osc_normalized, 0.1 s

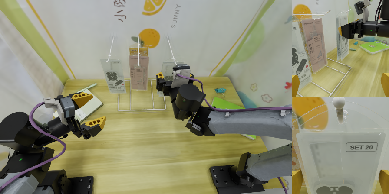R 357 -94 227, 100 0 -3, 0 -100 3, 84. L 214 190 232, 53 -85 0, -85 -53 0, 92. Camera -13 54 620, 56 -7 -83, -7 -100 3

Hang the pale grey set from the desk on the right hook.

[0.011, -0.002, 0.000, -0.002, 0.000, -0.007, -0.43, 0.000, 0.000, 0.000, 0.000, 0.000, 0.000, -1.00]
